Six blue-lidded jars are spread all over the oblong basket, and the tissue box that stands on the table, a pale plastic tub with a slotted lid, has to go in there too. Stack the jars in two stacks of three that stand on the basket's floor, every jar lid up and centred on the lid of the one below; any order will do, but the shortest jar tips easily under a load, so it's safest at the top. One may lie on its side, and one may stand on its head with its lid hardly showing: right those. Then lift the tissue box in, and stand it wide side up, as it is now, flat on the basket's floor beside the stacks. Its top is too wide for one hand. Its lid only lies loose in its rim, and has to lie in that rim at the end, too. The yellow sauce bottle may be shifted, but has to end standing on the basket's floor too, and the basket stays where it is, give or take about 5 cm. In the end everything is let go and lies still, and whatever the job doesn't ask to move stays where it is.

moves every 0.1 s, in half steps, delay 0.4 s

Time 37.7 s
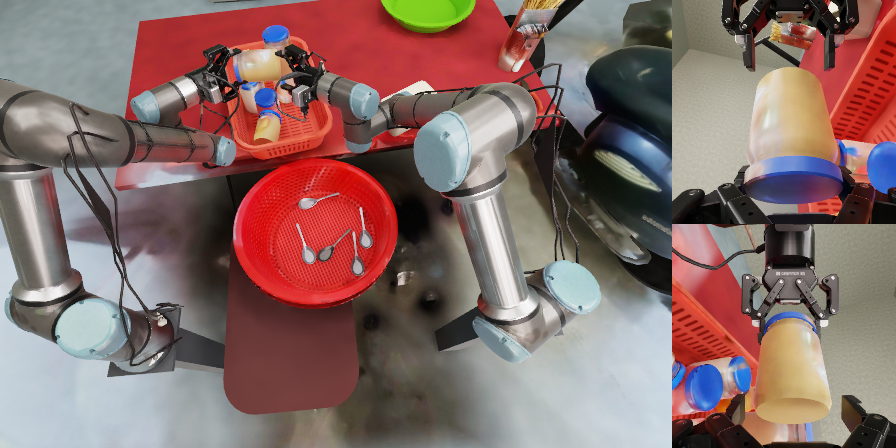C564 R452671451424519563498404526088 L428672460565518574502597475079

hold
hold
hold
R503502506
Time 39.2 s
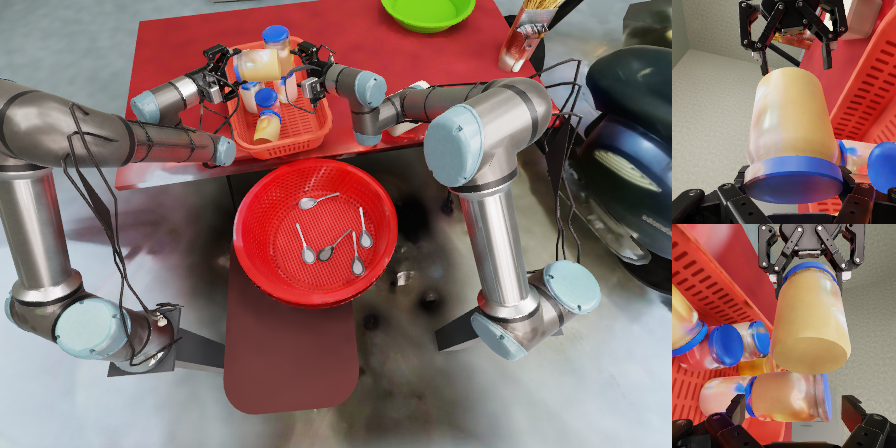C564 R464678462435535567487408536088 L428672460565518574502597475079

R725596529451524433500
R734590506449520431500
R739580485447518431500
R737568465445514434500
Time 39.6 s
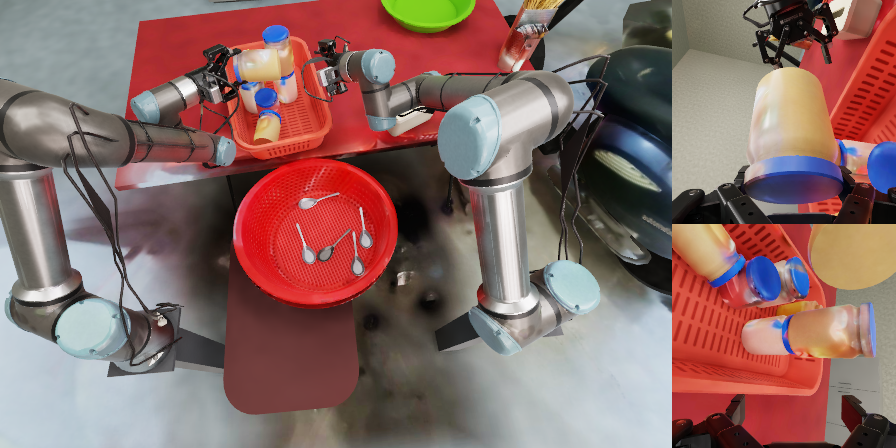C564 R484689472454559566472419552088 L428672460565518574502597475079

R733556447444510438500
R722542433444508442500
R707530425447504448500
R688520420450502453500
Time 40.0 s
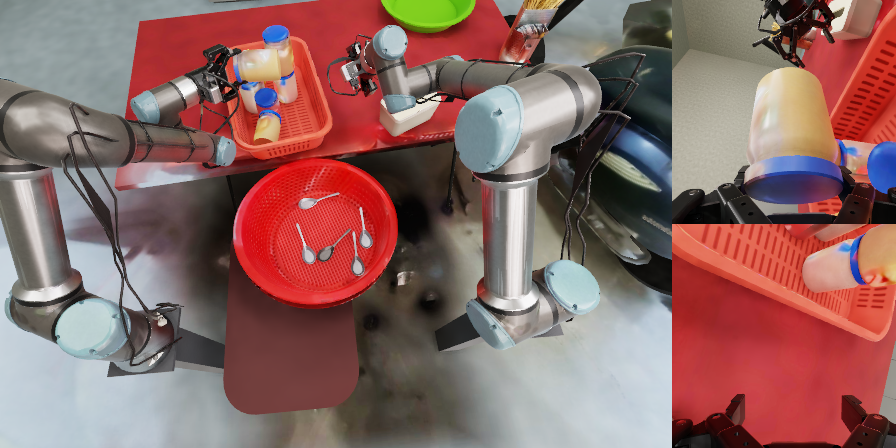C564 R511700475480581555458443570088 L428672460565518574502597475079

R664510422455502460500
R638504428460500466500
R610498438467500473500
R580498453477500481500
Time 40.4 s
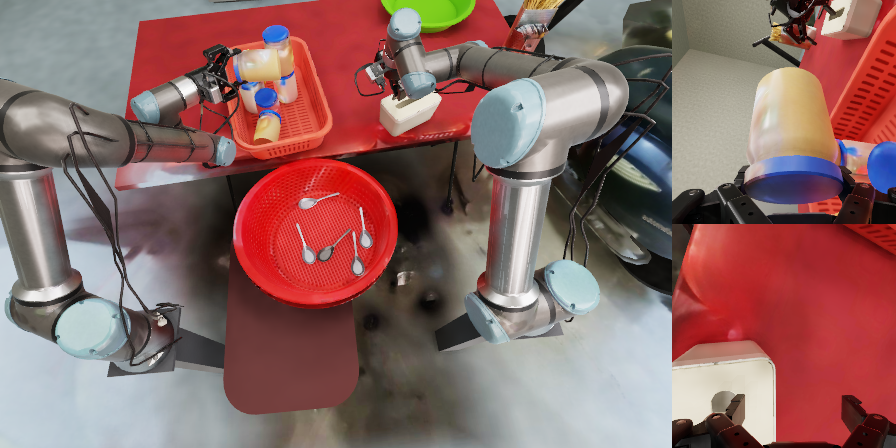C564 R538706468504594535450472582088 L428672460565518574502597475079

R552496470484500488500
R530498483491500493500
R515500492495500497500
R507500495
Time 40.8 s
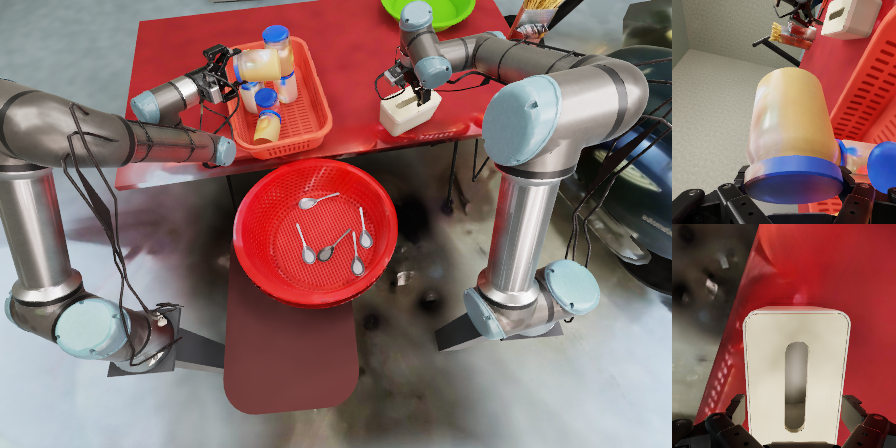C564 R556707459518597518447494585088 L428672460565518574502597475079

R504498497
hold
hold
hold
